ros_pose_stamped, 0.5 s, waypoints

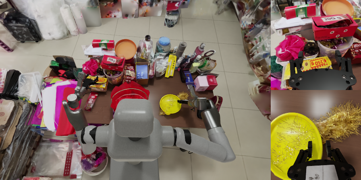R 371 -371 75, 47 28 -84, 18 -96 -22, 30. L 464 330 267, 93 -26 -27, -27 -96 -1, 70. Camera -163 2 1239, 47 0 -88, 2 -100 1
right_pose: {position: {x: 0.3706, y: -0.3712, z: 0.0755}, orientation: {x: -0.956, y: -0.062, z: -0.254, w: 0.131}}
right_gripper: {position: 0.0299}
left_pose: {position: {x: 0.4635, y: 0.3304, z: 0.2672}, orientation: {x: 0.788, y: -0.111, z: 0.600, w: 0.081}}
left_gripper: {position: 0.0698}

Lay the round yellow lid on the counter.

right_pose: {position: {x: 0.3682, y: -0.3723, z: 0.0610}, orientation: {x: -0.958, y: -0.062, z: -0.247, w: 0.129}}
right_gripper: {position: 0.0000}
